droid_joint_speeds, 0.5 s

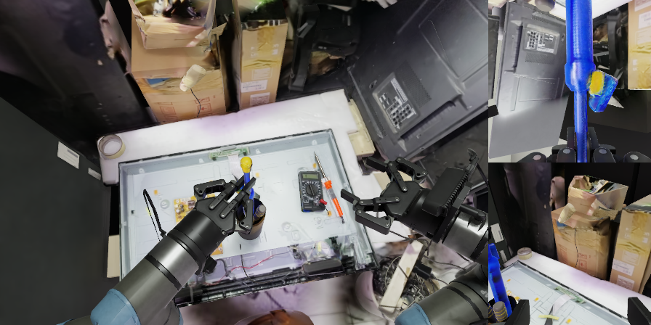R joints -74 -75 -136 8 111 -9, 488 -205 373, 74 57 -35, 61 -79 0, 87. L joints -85 -89 -131 22 38 -167, 510 2 378, 65 -72 -22, 74 67 -3, 11. Camera 307 44 921, 41 -7 -91, -18 -98 0

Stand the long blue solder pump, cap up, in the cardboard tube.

[0.00, 0.00, 0.00, 0.00, 0.00, 0.00, 0.00, 0.00, -0.08, -0.05, 0.14, 0.00, 0.00, 1.00]
